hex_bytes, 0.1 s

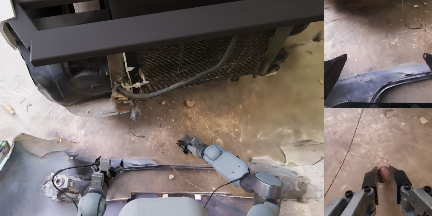R 96 1447 546, -51 71 48, 65 -6 76, 18. L -231 1242 392, 8 58 81, 99 3 -11, 101. Camera 1472, 0 88 47, 100 0 0

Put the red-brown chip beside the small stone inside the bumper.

7F38077F3800800800FFF800800800800800800000
